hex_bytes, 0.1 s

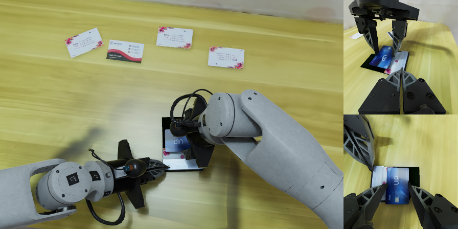R 27 942 161, -35 94 -1, -2 1 100, 53. L -14 938 99, 76 61 22, 29 -1 -96, 0. Camera 967, 0 97 23, 100 0 0

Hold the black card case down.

7FD80581E80080080068B7F77FD810800800800FFF
